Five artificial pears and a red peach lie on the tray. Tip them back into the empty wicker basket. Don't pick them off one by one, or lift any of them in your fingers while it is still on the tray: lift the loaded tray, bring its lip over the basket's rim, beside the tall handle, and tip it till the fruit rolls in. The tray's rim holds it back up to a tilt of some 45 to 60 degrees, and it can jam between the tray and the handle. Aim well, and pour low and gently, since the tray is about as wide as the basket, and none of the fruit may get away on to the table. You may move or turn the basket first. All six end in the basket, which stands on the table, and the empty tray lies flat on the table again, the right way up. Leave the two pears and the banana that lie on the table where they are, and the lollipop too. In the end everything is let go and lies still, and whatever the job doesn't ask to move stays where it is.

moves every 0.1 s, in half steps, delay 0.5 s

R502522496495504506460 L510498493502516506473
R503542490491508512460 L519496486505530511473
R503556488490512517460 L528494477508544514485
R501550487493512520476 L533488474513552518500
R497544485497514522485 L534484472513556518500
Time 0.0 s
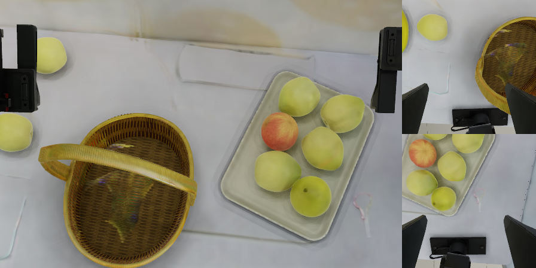C569 R572644318500589546600501498087 L436642319502587549600500497087

R493542488498514524500 L535486474513558518500
R492542486498514524500 L535490477511558519500
R492544486498514524500 L537492476510558517500
R492544489498514524500 L537490476510558517500
R492542489497514522500 L535490474510558517500
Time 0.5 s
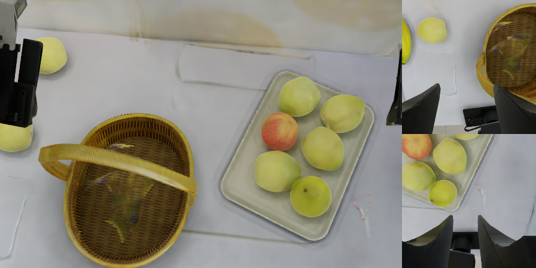C569 R574656316496593536599508492026 L440642316505586550598506479060

R493542490497514522500 L536492471510558517500
R493546490495514524500 L536494471510558517500
R494548492495516524500 L536494471510558517500
R495552494493516525500 L536494471510558517500
R495554494492516526500 L536494471510558517500
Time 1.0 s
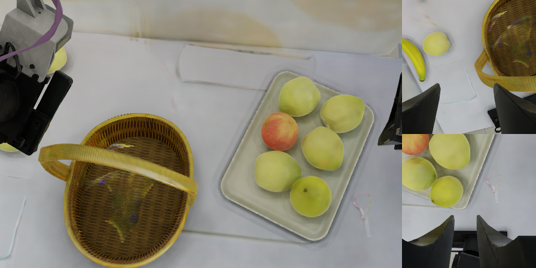C569 R575669312486595528596519482024 L446640311513584553584519449060

R494558495492514526500 L536494471510558517500
R492558496492514523500 L536496471511558515500
R493558498492514523500 L534500472509558513500
R493560498494514522500 L536504471508560511500
R493564498493512520500 L539506472509562508500
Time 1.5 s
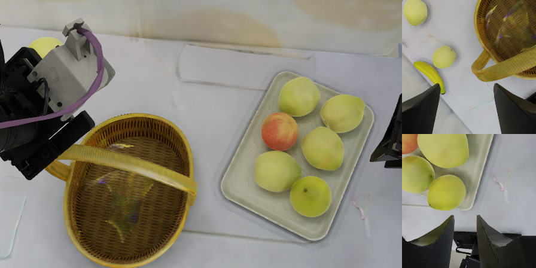C569 R575681309477594523591529471024 L452639307521583552560531426060

R490560500495510516500 L538506474508558507500
R491552504499508513500 L537504476506554505500
R489540505500506510500 L532504479505546504500
R491522504502506509500 L525502484506534501500
R492518506500506507500 L523502483504530499500
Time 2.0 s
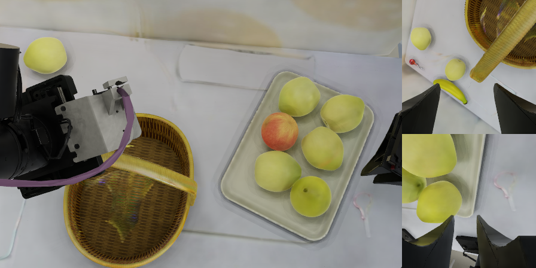C569 R576695307468593518585537462024 L458639302530583547530539413060

R493518508502504506500 L520502483504528499500
R493520508502504506500 L520502483502526499500
R492518506502504506500 L520502483502524499500
R492516506502504506500 L521502485502522499500
R490516507502504506500 L519502486502522499500
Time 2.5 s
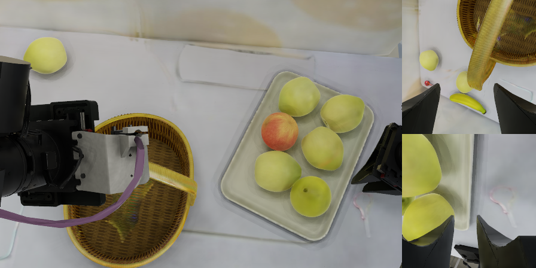C569 R575704306464592516582539459024 L462640299537583542505543410060

R490516507502504506500 L518502484502522499500
R490512507502504506500 L517502485502518499500
R492504506502502506500 L513502488500514497500
R492500506502502506500 L512502489500510497500
R493500508502502506500 L510502490499510496500
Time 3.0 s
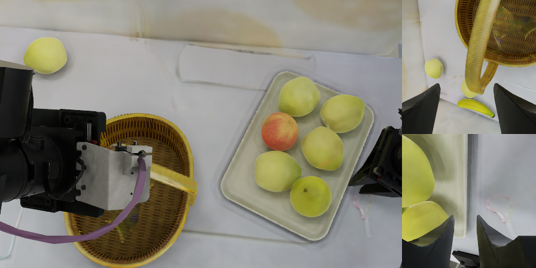C569 R575709306464592517582540459024 L463640298540583538495544410060

R493500508502502506500 L509502488499508496500
R493498508502502506500 L509500488499508496500
R495498506 L507500492500506497500
R498498507 L505500496
R499498506
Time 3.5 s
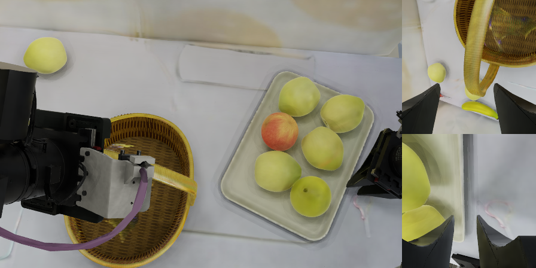C569 R574710306464592517582540458024 L464640297542583537490544411060

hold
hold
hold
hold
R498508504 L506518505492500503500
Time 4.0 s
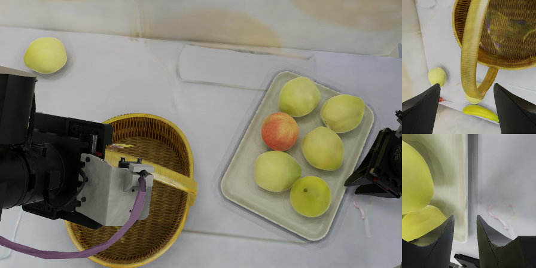C569 R573711306462591518580542458024 L465640296544583535487544411060

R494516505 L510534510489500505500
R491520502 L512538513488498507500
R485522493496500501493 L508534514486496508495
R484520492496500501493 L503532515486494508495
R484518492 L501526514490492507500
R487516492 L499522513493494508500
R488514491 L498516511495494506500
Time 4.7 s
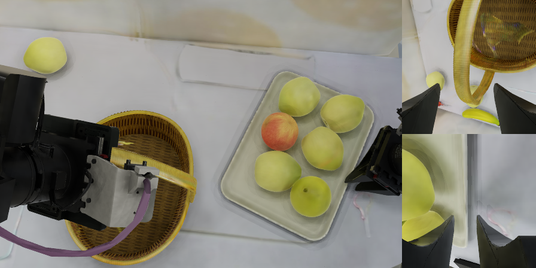C569 R574712308463591520580542458024 L467643296545584531485542410060

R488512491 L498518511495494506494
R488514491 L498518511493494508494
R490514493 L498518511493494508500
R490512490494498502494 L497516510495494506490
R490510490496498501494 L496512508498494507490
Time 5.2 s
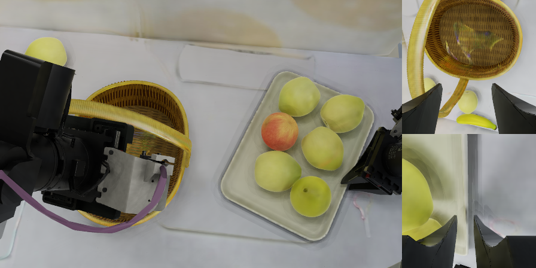C569 R573714309463591520580542457018 L469648297543587525483534408055

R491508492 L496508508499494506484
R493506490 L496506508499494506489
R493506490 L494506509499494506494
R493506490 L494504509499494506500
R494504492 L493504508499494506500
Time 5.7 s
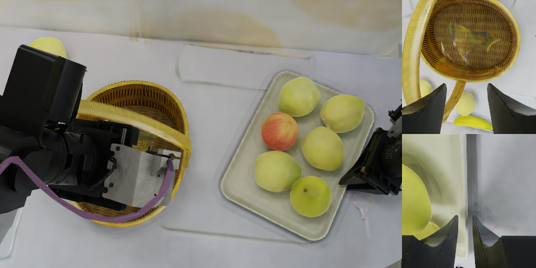C569 R572716309463591520580542457014 L470651298542588522483531406043

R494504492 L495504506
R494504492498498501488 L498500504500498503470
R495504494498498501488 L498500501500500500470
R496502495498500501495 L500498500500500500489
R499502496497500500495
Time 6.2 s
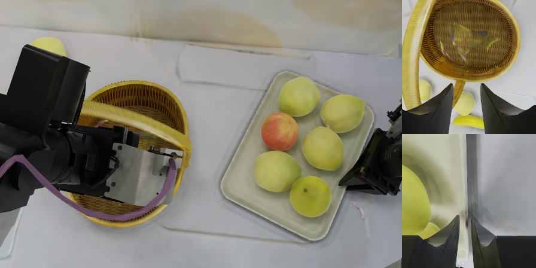C569 R572716309462591520580542457012 L470652298540589521484530406030

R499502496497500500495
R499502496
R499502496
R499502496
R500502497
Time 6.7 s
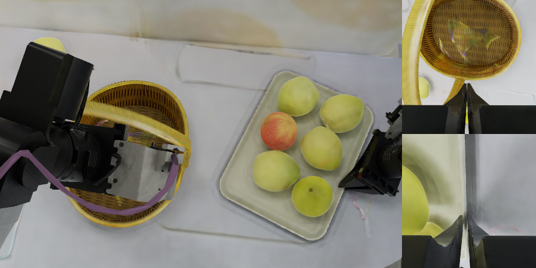C569 R571717309462590520579543457005 L470652299538590522484529406000

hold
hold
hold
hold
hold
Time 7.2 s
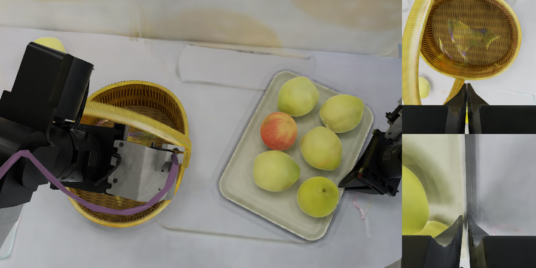C569 R571717309462590519579543457005 L470652299538590522484529406000

L494476505506500495540
L488454507514498492540
L483440517519498489540
L482440523518500487521
L486458535513504491513
L494480542507506492500
L496496542501508494500
L500500527501506494500
L502498523502506496500
L501496522504506495500
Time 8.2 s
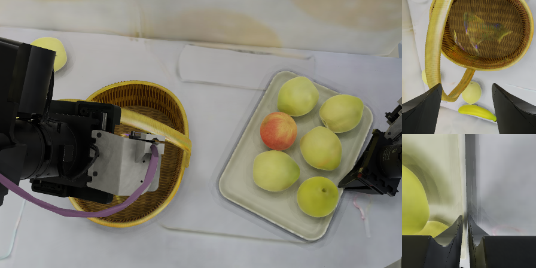C569 R571717309462590519579543457005 L466642302541585532490539409057

L499498526502504496500
L499500526
L501498524502504496500
L501498524502504496500
L499498523502504496500
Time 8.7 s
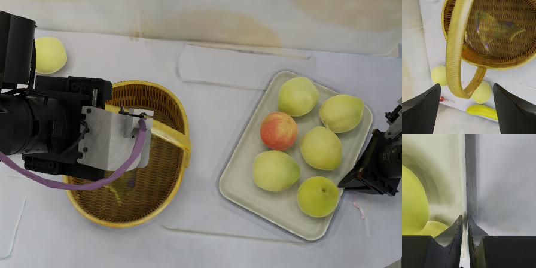C569 R571717309462590519579543457005 L464640308542584533490541409059

L500500517502504496500
L502500513
L504500509
L503500508
L503500508
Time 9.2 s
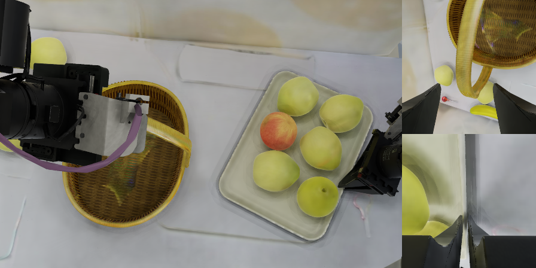C569 R571717309462590519579543457005 L463640312543584533490541409059

L503500508
L503500508
L504502505
hold
hold
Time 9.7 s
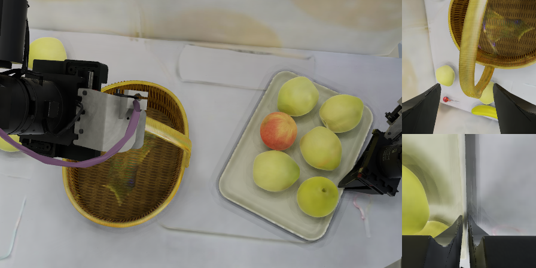C569 R571717309462590519579543457005 L463640312543584533489541409059

hold
hold
L505520504494500505500
L510534507489500505500
L509544506486500508500
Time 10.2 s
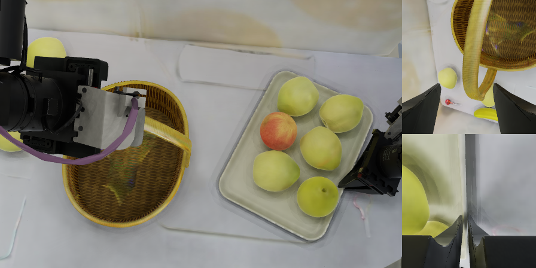C569 R571717309462590519579543457005 L463640313545583533489542410059

L510548503483498510500
L506542501485498511500
L503538500487496509500
L502534499487496509500
L500528497489496508500
L502528499489496508491
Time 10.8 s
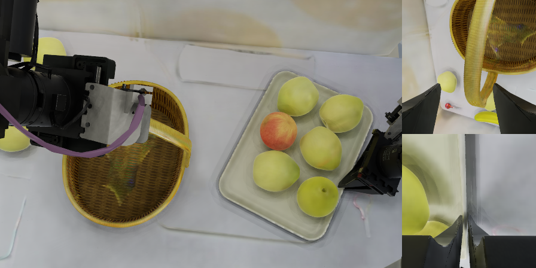C569 R571717309462590519579543457005 L465643315545584530487540409059

L502528499490496510491
L502528499492496509494
L498526497492496509489
L496524495492496509490
L496520495493496508485
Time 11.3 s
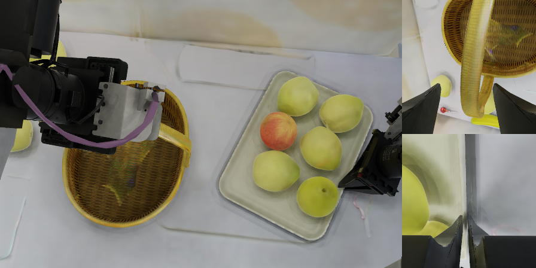C569 R571717309462590519579543457005 L467648316543587525485535407057

L496518495493496508489
L496516495495496506494
L496514495495496506500
L496514495494496505500
L496510495495498504500
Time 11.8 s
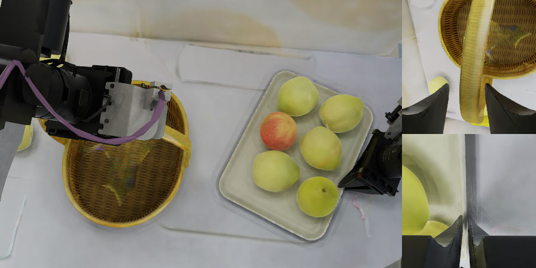C569 R571717309462590519579543457005 L468650317542588524485532407038

L496508498495498504470
L498506497497498502470
L499504498498500501480
L499504498498500501480
L499502498498500501480
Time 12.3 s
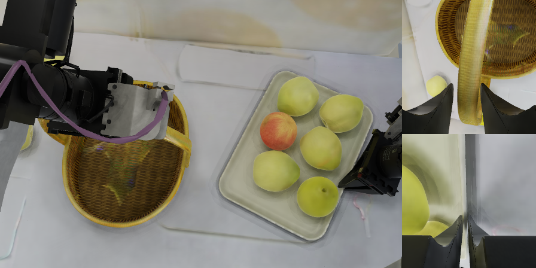C569 R571717309462590519579543457005 L467651316540589523485531406030

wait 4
R498496501504500505495 L500494497
R498492504507500512495 L501486494500498500490
R498486507510500517495 L507480480499494498490
R496480508514498522495 L514476462498490497490
R495470511515498524495 L525476442498486494490
R496460515518498524496 L532478425497482490490
R498448531517494520496 L532478415497480490490
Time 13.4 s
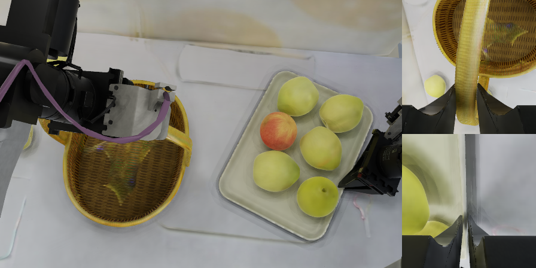C569 R571717309461590519579543457005 L467652316539589522485530406021

R501440549518490514496 L528480417496478488490
R504442556520490510496 L519482441499480488490
R502442563522488509496 L516484451500482490490
R499442563522486509496 L515486457501484492490
R497444564522486509496 L516486458501486492490
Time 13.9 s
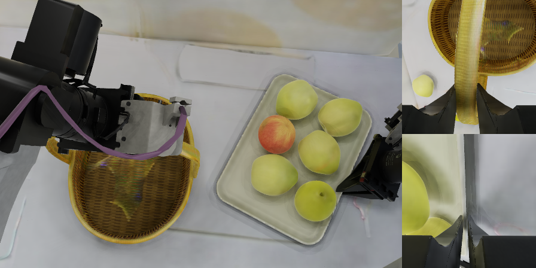C569 R569716306452586518575551458005 L471651307536591519489525404020

R498448558523490511496 L512484469502488489490
R498446558523490511496 L509488476502490489490
R497444557523490511496 L509492478503492490490
R495444558525490511496 L510496480503494490490
R496446555525492511496 L510496480500494490490
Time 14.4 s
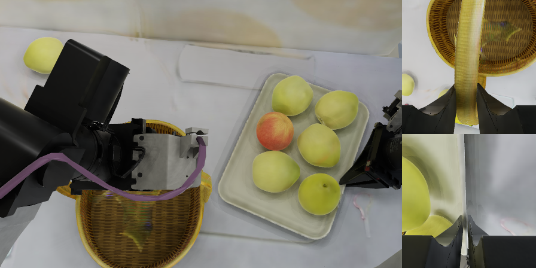C569 R570712309449585510577551462005 L475651296535591519498522402020

R494452549525494511496 L509498481500496490490
R494456546525498511496 L509502481500498490490
R494456542524500512496 L507502482498498491490
R494456542524502512496 L507502482497498492490
R494456542524502512496 L507502485497498492536
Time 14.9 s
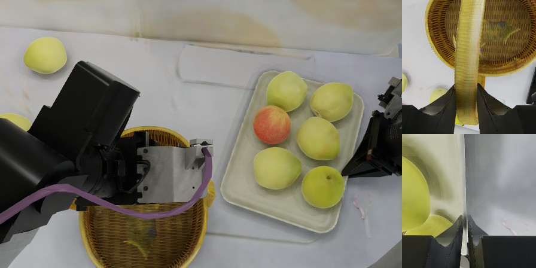C569 R570709313448585504580551467005 L476651292535591521502522402020

R494456542524502512496 L505502486498500494536
R492460536522502513496 L505500486498502494528
R487466527518502514496 L507492490501502492500
R487474517514502512496 L508490491501502492500
R489480513512502509496 L507490492502504493500
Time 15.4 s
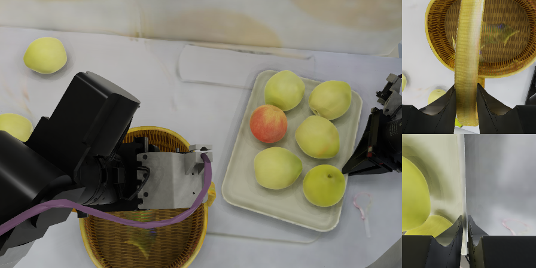C569 R570709314448585504581551469005 L476651291536590523504523403023

R494484509509502506496 L506492495501504494500
R498486507507502502496 L504494499
R501490504 L503496500
R502496503 L501496502
L500496503
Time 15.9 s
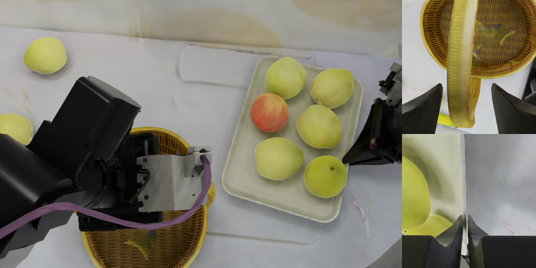C569 R570706318444583509579556473005 L476652290536591522505521402055

R504500499 L500496503
L500496503
L500496503
L500496503
L500496503
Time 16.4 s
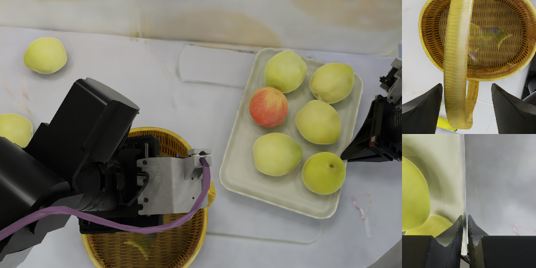C569 R569704319443581512577559475005 L477652289538590521505521402055

hold
hold
hold
hold
hold
R495488506 L490472507505486494500
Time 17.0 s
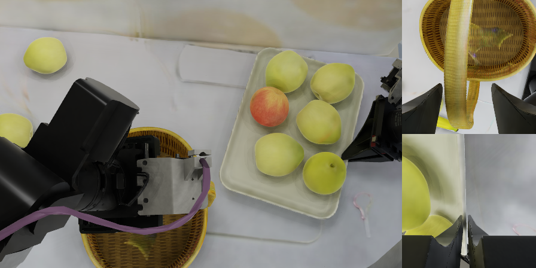C569 R569704319443581512577559475005 L477652289539590521504521402055

R488474511499496498496 L482444516511472487500
R488476511 L483452515508474487500
R474462519500492500496 L479456515505466486500
R461446524497490502496 L476456515501460484500
R445440533498486501496 L479462518498456484500
R440444539498486501496 L484480519494454485500
R444464529497490502496 L491500514489462488500
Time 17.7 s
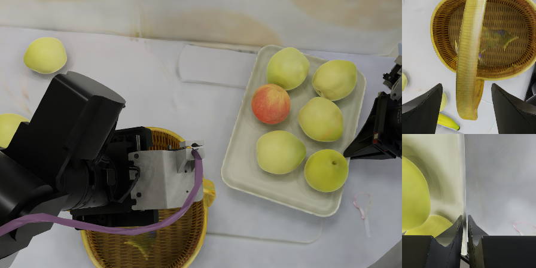C569 R570701320443581513578558475005 L476646291541587528510526404055

R435484526495492504496 L489504515487460489500
R423502524491492504496 L489500518490458490500
R422506522491492504496 L490500520493460490500
R420512526491492504496 L487500522493458490500
R417518529489492505496 L484500522491456492500
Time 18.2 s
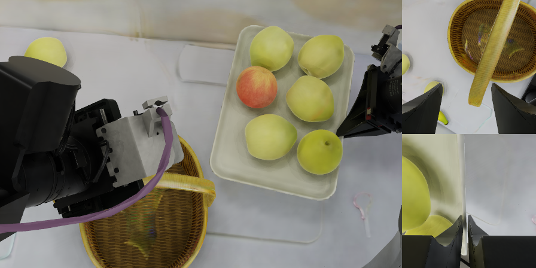C569 R562689326444582509581557484005 L473637294542581540534527410055

R424522528489494505496 L484502522491458492500
R417522529489494505496 L485502523491456492500
R415520530491494504496 L485500523491454492500
R420518529491494504496 L485500523491458492500
R416520527491492504496 L483500525493456490500
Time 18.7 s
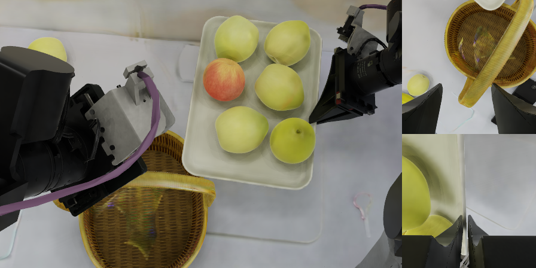C569 R549685330444583505582556491005 L472637296540580544553519417055

R413522527490494503496 L483500525493454490500
R418524523490494503496 L484500522494458492500
R414526518490496503496 L485500523494456492500
R410528516492496503496 L483500525493454490500
R418528513492498503496 L483500525494456492500
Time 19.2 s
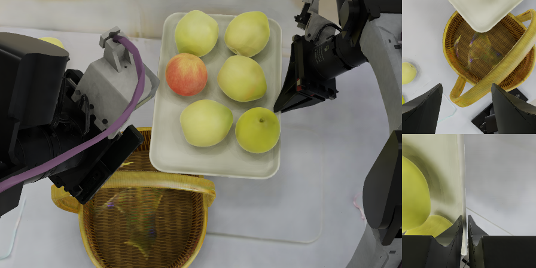C569 R534684335443582501582557496005 L470636298536581547570510430055

R417528509491498502496 L481500524493456490500
R424528508491500502496 L482500523494456492500
R431530511493500500496 L482500523492458493500
R450530507493502500496 L486502518495468496500
R459530508492502499496 L483504517494466495500
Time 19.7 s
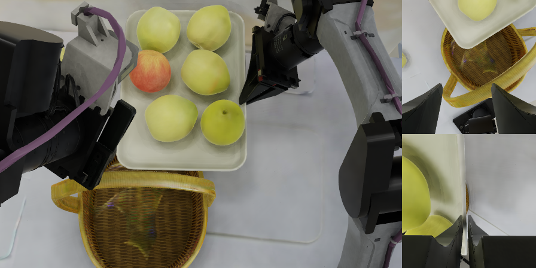C569 R519685338443582497582557501005 L469636301530580551584502446055

R462528508492502499496 L482504516494464495500
R460530507494500499496 L481504519494462495500
R465532503494498499496 L483506515493468498500
R475530506 L480504517492464496500
R483530507494500499496 L480502520491458494500
